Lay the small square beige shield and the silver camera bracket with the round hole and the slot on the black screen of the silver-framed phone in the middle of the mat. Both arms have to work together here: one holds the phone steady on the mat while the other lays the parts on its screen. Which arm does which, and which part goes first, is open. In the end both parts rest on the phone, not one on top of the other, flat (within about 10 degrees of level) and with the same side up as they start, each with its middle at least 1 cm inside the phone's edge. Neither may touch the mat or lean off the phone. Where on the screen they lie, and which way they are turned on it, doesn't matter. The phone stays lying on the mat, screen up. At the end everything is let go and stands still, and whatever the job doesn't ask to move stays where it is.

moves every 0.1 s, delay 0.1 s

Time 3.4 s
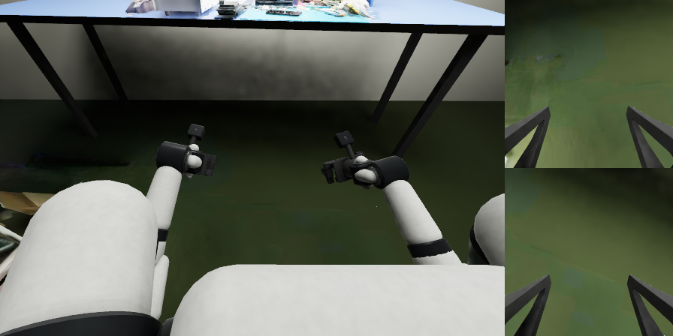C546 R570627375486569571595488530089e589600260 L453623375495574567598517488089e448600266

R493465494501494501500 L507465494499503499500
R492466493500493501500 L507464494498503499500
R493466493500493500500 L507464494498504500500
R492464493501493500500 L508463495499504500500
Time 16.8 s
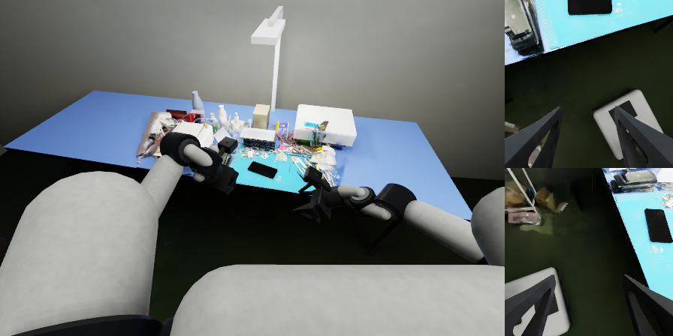C546 R534635342427563528536501593078e614575257 L479623351520590539588500453061e437592267

B518491502
B518491502
B518492502
B518492502
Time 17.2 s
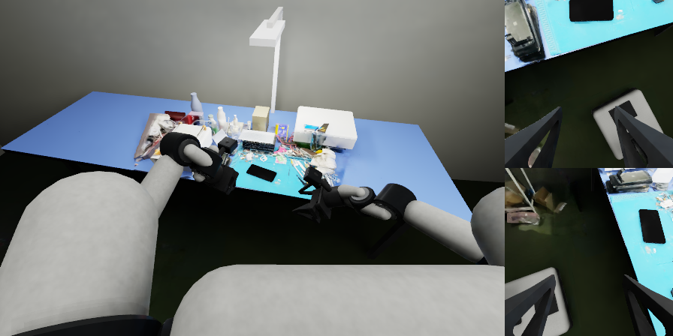C546 R534635342427563528536501593078e614575257 L479623351520590539588500453061e437592267

B518492502
B518492502
B518492502
B518491503
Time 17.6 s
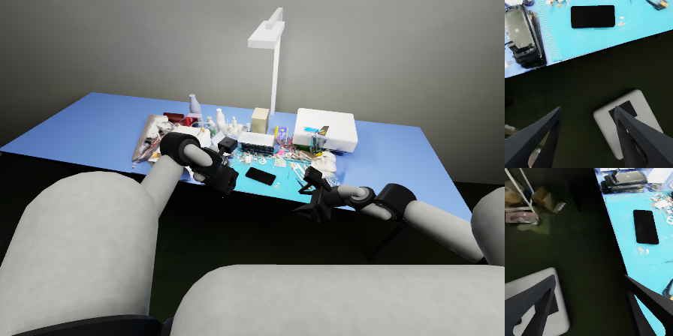C546 R534635342427563528536501593078e614575257 L479623351520590539588500453061e437592267

B518491503
B518491502
B518492502
B518492502
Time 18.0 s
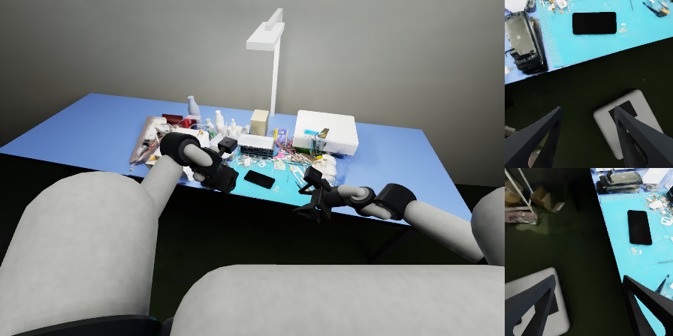C546 R534635342427563528536501593078e614575257 L479623351520590539588500453061e437592267

B518492502
B518492502
B518492502
B518492502
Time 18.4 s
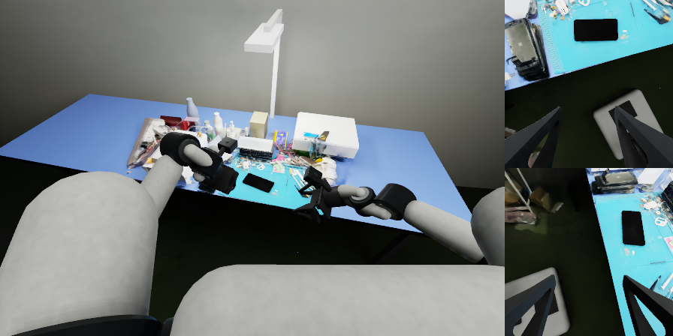C546 R534635342427563528536501593078e614575257 L479623351520590539588500453061e437592267

B518491502
B518491503
B518491503
B518492502
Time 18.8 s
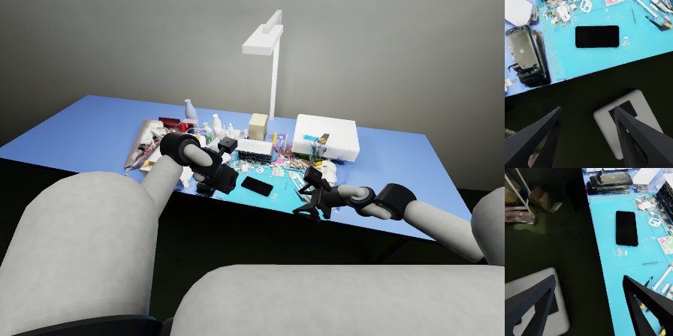C546 R534635342427563528536501593078e614575257 L479623351520590539588500453061e437592267

B518492502
B518492502
B518492502
B518491502
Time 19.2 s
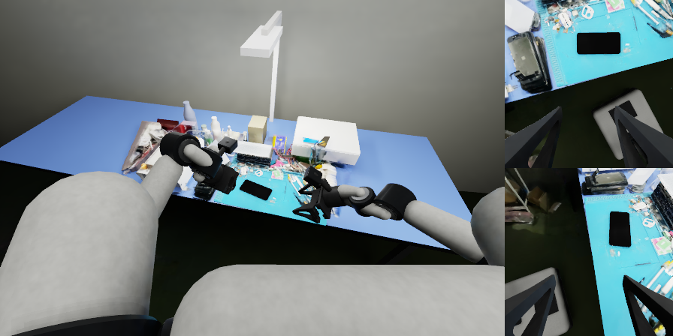C546 R534635342427563528536501593078e614575257 L479623351520590539588500453061e437592267

B518491502
B518491503
B518492502
B518492502
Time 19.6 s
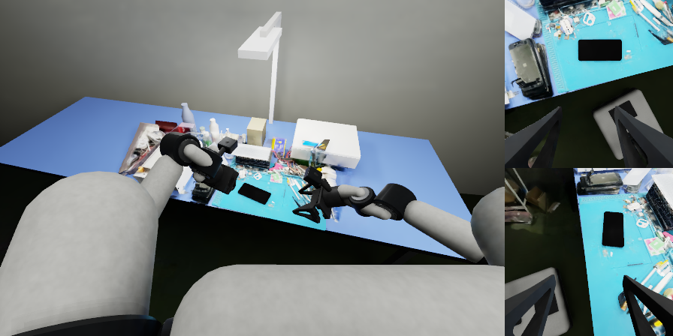C546 R534635342427563528536501593078e614575257 L479623351520590539588500453061e437592267

B518492502
B518492502
B518492503
B518492503
